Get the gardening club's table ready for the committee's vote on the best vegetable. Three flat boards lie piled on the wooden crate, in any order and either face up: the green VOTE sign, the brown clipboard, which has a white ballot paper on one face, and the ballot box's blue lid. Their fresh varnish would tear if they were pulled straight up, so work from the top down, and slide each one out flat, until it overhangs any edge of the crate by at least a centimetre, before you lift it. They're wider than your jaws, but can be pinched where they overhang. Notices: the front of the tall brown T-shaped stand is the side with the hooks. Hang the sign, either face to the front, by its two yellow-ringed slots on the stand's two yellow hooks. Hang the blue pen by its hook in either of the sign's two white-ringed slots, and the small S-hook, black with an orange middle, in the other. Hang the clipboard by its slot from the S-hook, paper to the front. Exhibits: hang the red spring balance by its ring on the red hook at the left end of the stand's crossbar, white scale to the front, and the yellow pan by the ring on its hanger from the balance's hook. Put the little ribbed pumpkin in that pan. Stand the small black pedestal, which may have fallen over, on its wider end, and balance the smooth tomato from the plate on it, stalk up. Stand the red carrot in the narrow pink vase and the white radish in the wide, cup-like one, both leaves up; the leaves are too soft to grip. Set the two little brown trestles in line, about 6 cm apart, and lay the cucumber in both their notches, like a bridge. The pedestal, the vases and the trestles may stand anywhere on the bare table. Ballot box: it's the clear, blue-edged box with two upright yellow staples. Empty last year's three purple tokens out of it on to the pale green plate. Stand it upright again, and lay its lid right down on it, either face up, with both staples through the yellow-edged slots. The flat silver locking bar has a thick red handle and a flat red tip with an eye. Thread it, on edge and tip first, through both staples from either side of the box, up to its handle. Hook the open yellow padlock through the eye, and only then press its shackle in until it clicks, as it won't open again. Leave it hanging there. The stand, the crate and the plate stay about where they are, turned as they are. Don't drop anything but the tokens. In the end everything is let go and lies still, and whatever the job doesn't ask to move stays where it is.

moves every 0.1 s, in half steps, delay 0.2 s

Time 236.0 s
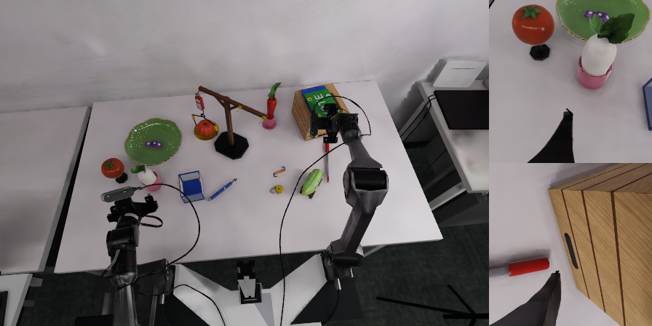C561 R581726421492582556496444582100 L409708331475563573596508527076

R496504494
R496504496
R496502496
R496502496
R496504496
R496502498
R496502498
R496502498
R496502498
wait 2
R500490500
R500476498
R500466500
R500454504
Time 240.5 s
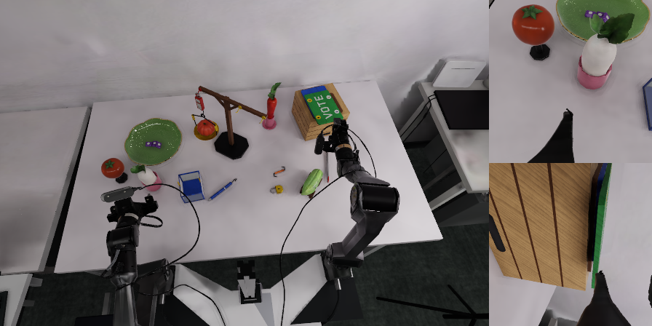C561 R586713411496523597492403522035 L409708331475563573596508527076

R490530501512494507500
R490534501510494507500
R490534501510494507500
R490532499508494504500
R492526498504494504500
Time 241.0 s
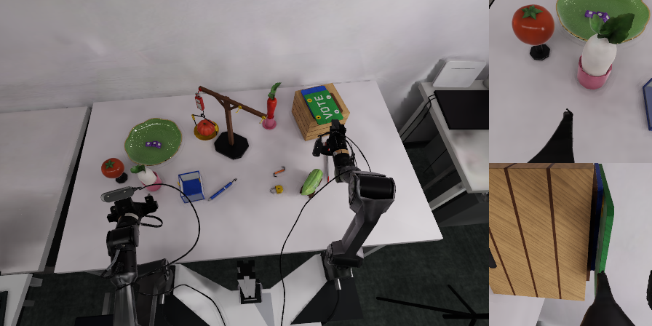C561 R584715412493510599493401510033 L409708331475563573596508527076

R494522498
R494520498
R494520498
R494518498
R494518498
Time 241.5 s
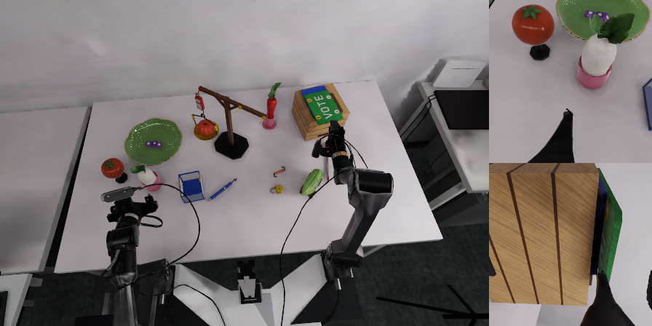C561 R584716412492506599494400505033 L409708331475563573596508527076

R496516496
R498512498
R500506498
hold
hold
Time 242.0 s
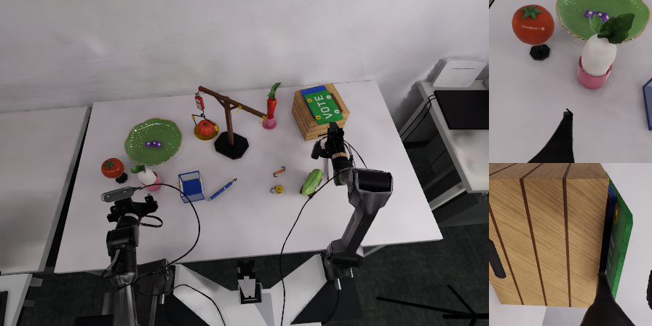C561 R583718412490507599495400507033 L409708331475563573596508527076

hold
R499500520
R498498536
R498498538
R498498536
R496502534
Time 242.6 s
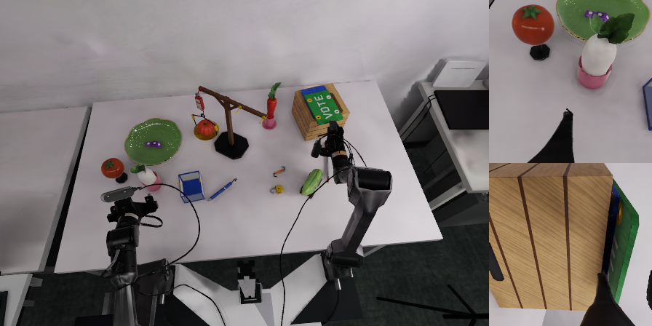C561 R584719414490507599495400507033 L409708331475563573596508527076

R496502534
R496502530
R497500524
R497500516
R497500510
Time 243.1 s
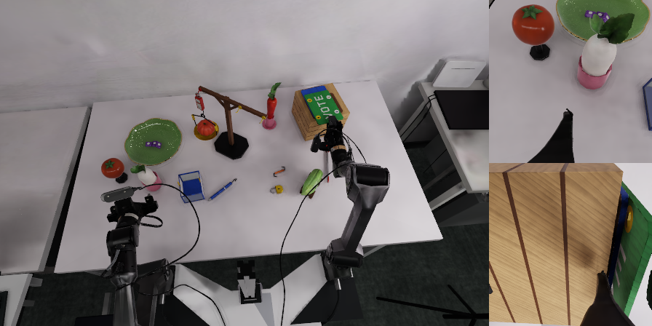C561 R584719420490507599495400507033 L409708331475563573596508527076

R498488506500502502478
R496476504500502500478
R496476504500500500488
R498476504
R498480506502500500489
